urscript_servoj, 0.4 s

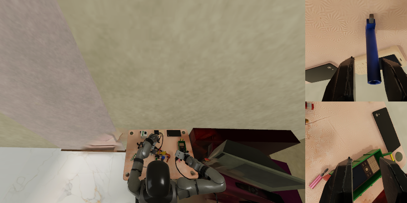R joints -71 -104 94 -39 45 12 -5, 264 -185 140, 64 32 -69, 76 -39 52, 28. L joints -99 8 -119 68 51 -49 1, 393 -4 63, 34 -19 -92, 46 89 -1, 27. Camera -55 50 1145, 64 0 -77, 2 -100 2
servoj([-1.2306, -1.8133, 1.6331, -0.6742, 0.7899, 0.2026, -0.0867]) # right
rq_move(166) # right
servoj([-1.7319, 0.1353, -2.0712, 1.1935, 0.8841, -0.8488, 0.0186]) # left
rq_move(170) # left

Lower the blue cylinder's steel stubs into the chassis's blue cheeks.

rq_move(164) # right
servoj([-1.7294, 0.1229, -2.0888, 1.2197, 0.8927, -0.8591, 0.0283]) # left
rq_move(169) # left
